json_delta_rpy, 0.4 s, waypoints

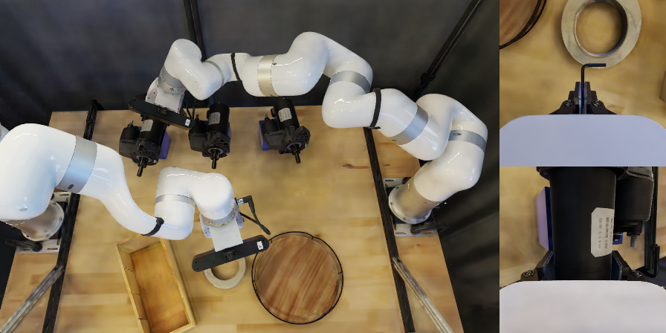R 281 215 98, -9 48 -87, 15 87 47, 63. L -76 3 85, 0 0 -100, -25 97 0, 3. Camera -324 -67 998, 43 -1 -90, -4 -100 -1

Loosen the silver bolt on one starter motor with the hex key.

{"right": {"position": {"x": -0.2, "y": 0.0, "z": 0.0}, "grip": 0.24}, "left": {"position": {"x": -7.9, "y": -10.5, "z": -1.9}, "rotation": {"roll": 0.0, "pitch": 0.0, "yaw": 0.5}, "grip": 0.00}}
